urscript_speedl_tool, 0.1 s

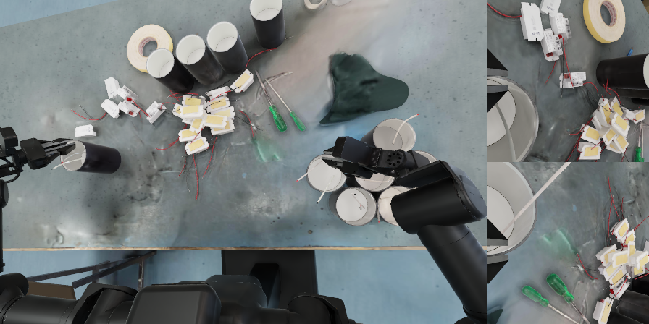R 83 726 87, -61 77 20, 29 -1 96, 10. L -752 707 147, 51 76 40, 62 0 -79, 9. Camera 909, -21 97 10, 98 21 0

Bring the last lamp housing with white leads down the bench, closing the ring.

speedl(in_tool([-0.042, 0.018, -0.012, 0.00, 0.00, 0.00]), a=5) # right
rq_move(255) # right
speedl(in_tool([0.000, 0.000, 0.000, 0.00, 0.00, 0.00]), a=5) # left
rq_move(255) # left
